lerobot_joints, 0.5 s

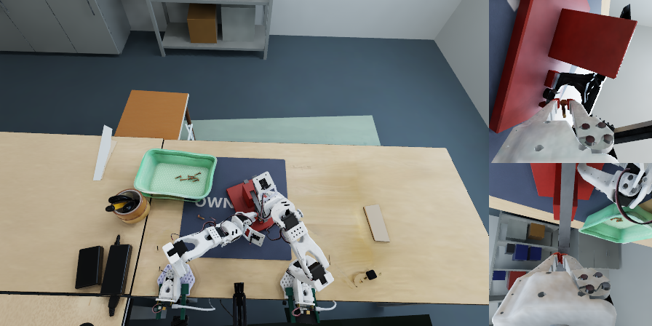R joints -36 -32 4 60 90, 205 -54 186, 70 40 -58, -51 86 -3, 0. L joints 51 4 38 -17 17, 188 -53 63, 54 -72 -43, 44 -20 88, 9. Camera -103 -3 871, 52 -1 -85, 2 -100 2
{"right_j1.pos": -36.5, "right_j2.pos": -31.8, "right_j3.pos": 4.5, "right_j4.pos": 59.9, "right_j5.pos": 90.5, "right_grip.pos": 0, "left_j1.pos": 50.9, "left_j2.pos": 3.9, "left_j3.pos": 37.8, "left_j4.pos": -17.5, "left_j5.pos": 16.9, "left_grip.pos": 8}

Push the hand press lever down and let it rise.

{"right_j1.pos": -37.0, "right_j2.pos": -33.7, "right_j3.pos": 3.7, "right_j4.pos": 58.7, "right_j5.pos": 90.5, "right_grip.pos": 0, "left_j1.pos": 40.7, "left_j2.pos": -21.8, "left_j3.pos": 51.2, "left_j4.pos": -0.2, "left_j5.pos": 14.1, "left_grip.pos": 0}
